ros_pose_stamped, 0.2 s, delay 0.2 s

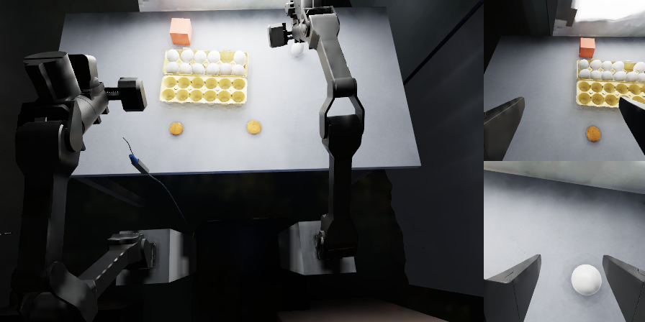R 635 -208 94, 63 9 -77, 16 -99 1, 59. L 350 249 295, 79 -1 -61, -2 -100 0, 86. Camera -10 -16 841, 30 -2 -95, -5 -100 0
right_pose: {position: {x: 0.6354, y: -0.2082, z: 0.0941}, orientation: {x: -0.938, y: -0.075, z: -0.338, w: 0.022}}
right_gripper: {position: 0.0587}
left_pose: {position: {x: 0.3499, y: 0.2493, z: 0.2949}, orientation: {x: 0.898, y: -0.007, z: 0.439, w: 0.004}}
left_gripper: {position: 0.0860}

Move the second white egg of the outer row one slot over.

right_pose: {position: {x: 0.6362, y: -0.2281, z: 0.0930}, orientation: {x: -0.940, y: -0.062, z: -0.335, w: 0.022}}
right_gripper: {position: 0.0583}
left_pose: {position: {x: 0.3499, y: 0.2493, z: 0.2949}, orientation: {x: 0.898, y: -0.007, z: 0.440, w: 0.005}}
